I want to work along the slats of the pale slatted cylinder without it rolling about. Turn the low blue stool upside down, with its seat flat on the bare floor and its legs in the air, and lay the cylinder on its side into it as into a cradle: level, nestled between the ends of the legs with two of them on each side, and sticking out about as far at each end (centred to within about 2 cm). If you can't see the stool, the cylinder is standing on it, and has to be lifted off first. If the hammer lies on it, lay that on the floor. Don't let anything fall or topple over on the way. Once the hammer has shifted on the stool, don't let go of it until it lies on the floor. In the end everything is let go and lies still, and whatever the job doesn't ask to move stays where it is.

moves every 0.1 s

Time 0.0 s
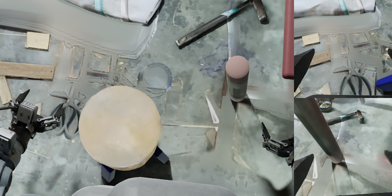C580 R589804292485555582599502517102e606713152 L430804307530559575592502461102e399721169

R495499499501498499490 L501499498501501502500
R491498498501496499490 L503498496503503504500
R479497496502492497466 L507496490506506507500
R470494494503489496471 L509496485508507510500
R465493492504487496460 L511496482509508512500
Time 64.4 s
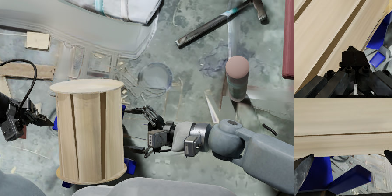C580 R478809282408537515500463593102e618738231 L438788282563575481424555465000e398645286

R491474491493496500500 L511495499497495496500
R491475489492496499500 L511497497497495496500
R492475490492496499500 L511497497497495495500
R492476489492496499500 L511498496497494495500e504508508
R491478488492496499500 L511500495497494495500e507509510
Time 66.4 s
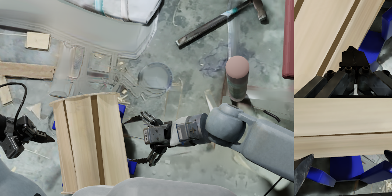C580 R481806272416554492487494599102e619734237 L437795273570569483434554449000e400656293

R489488494500498504500 L512495502500499497500
R490488494500498504500 L512495502500499497500
R490489494500499503500 L512495502500499497500
R489489494500499503500 L512495503500499497500
R490488494500499503500 L512495503500499497500
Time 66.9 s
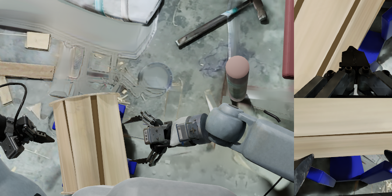C580 R480806272416554492487494599102e619734237 L437795273570569483434554449000e400656293

R490488494500498504500 L512495503500499497500
R489488494500498504500 L512495502500499497500
R490489494500499503500 L512495502500499497500
R490489494500499503500 L512495503500499497500
R489488494500499503500 L512495503500499497500
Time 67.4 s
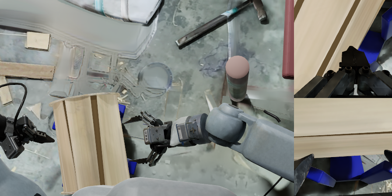C580 R481806272416554492487494599102e619735237 L437795273570569483434554449000e400656293

R489489495499498503500 L512496503499498497500
R488490495498497503500 L512497503499498497500
R487493497496496503500 L511499504498498496500
R487496499494495503500 L511501505498497496500
R488498499494496503500 L511504506498497496500e506513508
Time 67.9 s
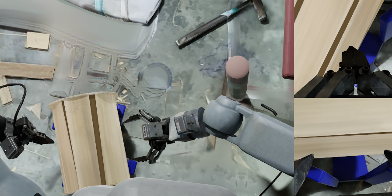C580 R480808273417554485483501599102e617736240 L437797272571568482435553445000e400659294

R488499498496497502500 L511505507499497496500e508514510
R489495496498497503500 L511502505499499497500
R489494495499498503500 L511501504500499497500
R489496495499498503500 L512502506500499497500
R489495494499498503500 L512501505500498497500
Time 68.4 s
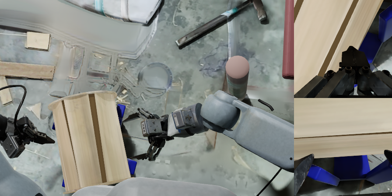C580 R480811273418554482481504598102e614737242 L436800272571568481436552444000e402663296

R490495494499499503500 L512501505500498497500
R489496493499499504500 L512502505501499497500e508509507
R489495494500498504500 L511501505501499497500e510508509
R489495493500499503500 L511499504500499497500
R489494492 L511498505
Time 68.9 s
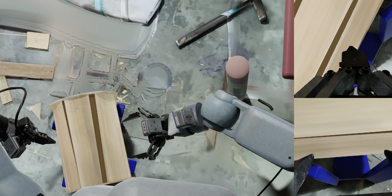C580 R480812274417553482481504598102e614738243 L436802272572567481436552443000e404666298

R489493492499499503500 L512497505
R490493492499498503500 L512497505
R490493492499498502500 L512497505
R490493492 L512496505
R490493492 L512496506
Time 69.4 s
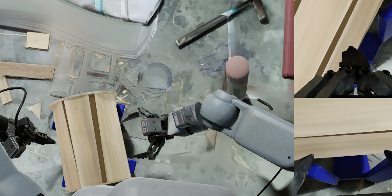C580 R480812274417553482481504598102e613738243 L436802272571567481436552443000e404666298

R490493491500499503500 L512496506
R490493491500499503500 L512496506
R490492491499499503500 L512496506
R490492492499498503500 L512496505
R490492491499498503500 L512496505
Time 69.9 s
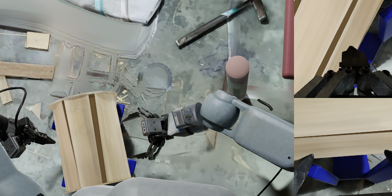C580 R480812274417553482481504598102e613738243 L436802272571567481436552443000e404667298

R490492492 L512496505
R490492492 L512496505
R490492491 L512496505
R491493492 L511496505
R492494493 L510496504
R495495495 L507497503
R497496496 L504497502
R500497497 L501497501
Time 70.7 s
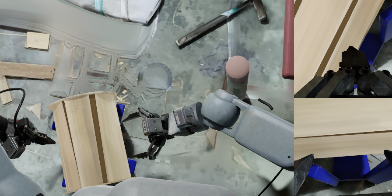C580 R480812274416552481480504598101e614738243 L436801272573566482437553443000e403667298

R502498498 L497497500e504503503
R507499494501500501500 L490495500501499499514e503501502
R513499491 L483495497500500501506
R517500487502500501500 L480495498499500501521
R516499486 L482493500500500500517
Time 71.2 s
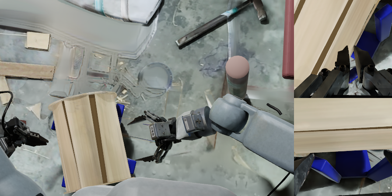C580 R485811271415550482480501598100e618735239 L430798272574565483438554443014e403667298

R517499485502500501500 L483495501500500500540
R515498486 L486496500500500500537
R510500489 L491497501500500501526e503501503
R507500491501500501500 L493497500500500501540e504501503
R508500492 L494498499500500500535
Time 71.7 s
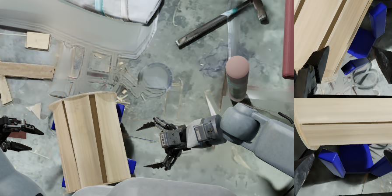C580 R490810267414549484481498598100e622732234 L425796272573566483438554443071e402666297

R509501491 L494499499500500500524
R507500493501500500500 L494499500500500500508
R505500493 L496498499
R506500493 L495498499500500500514
R506500493 L495498500500500500514
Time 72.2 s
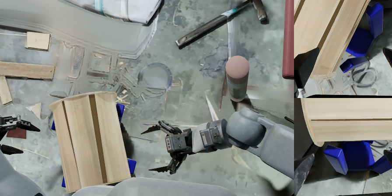C580 R493810265414549485481497598100e625730232 L422796272574566483438554443094e402666297

R505501494 L496499500500500500510
R502501495
R500501496
R500502496
R501502496
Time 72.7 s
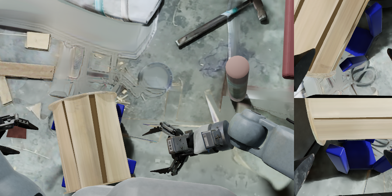C580 R494810264414549485481497598100e625729231 L422795272574566483438555443100e401666296

R501501498
hold
hold
hold
hold
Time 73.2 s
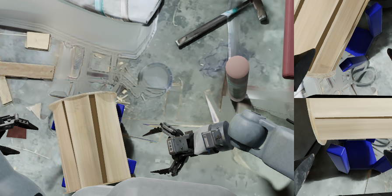C580 R494810264414549485481497598100e625729231 L422795272574566483438555443100e401666296

hold
hold
hold
hold
hold
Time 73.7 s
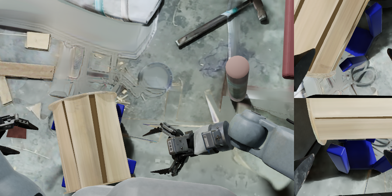C580 R494810264414549485481497598100e625729231 L422795272574566483438555443100e401666296

hold
hold
hold
hold
hold
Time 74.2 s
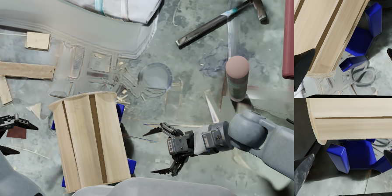C580 R494810264414549485481497598100e625729231 L422795272574566483438555443100e401666296

done
